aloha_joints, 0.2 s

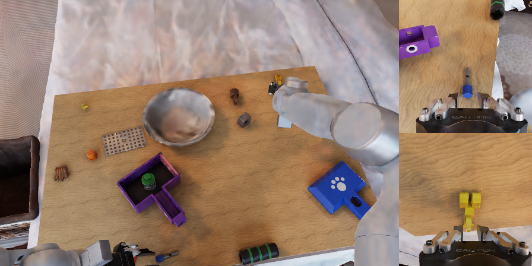R joints -148 -74 57 49 -24 -2 -15, 823 -288 115, 75 -12 -65, 16 99 0, 23. L joints 131 17 -47 -133 -52 9 -2, 245 113 98, 21 -59 -78, -94 -35 1, 32. Camera 86 -6 977, 53 0 -85, 0 -100 0
[2.281, 0.292, -0.821, -2.315, -0.908, 0.163, -0.032, 0.31, -2.584, -1.299, 0.987, 0.853, -0.427, -0.031, -0.257, 0.23]

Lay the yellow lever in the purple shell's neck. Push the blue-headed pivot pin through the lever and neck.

[2.330, 0.337, -0.853, -2.304, -0.928, 0.143, -0.066, 0.30, -2.613, -1.307, 0.996, 0.799, -0.428, -0.011, -0.248, 0.22]
